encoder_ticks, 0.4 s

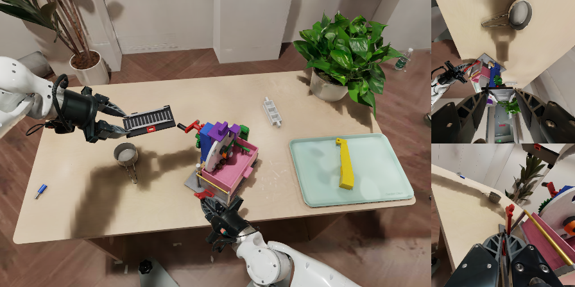R joints -86 -52 31 -104 -1 7 -19, 377 30 46, 75 60 -26, 64 -59 48, 0. L joints -19 -30 29 -76 121 -11 61, 506 221 259, 22 -65 -73, 96 27 4, 46. Camera 83 16 816, 53 -2 -85, -5 -100 0
1071,1461,2397,860,2032,2127,1837,0,1836,1706,2375,1180,3421,1926,2742,46

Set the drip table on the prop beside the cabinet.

1071,1461,2397,860,2032,2127,1837,0,1863,1730,2340,1124,3473,1994,2811,1
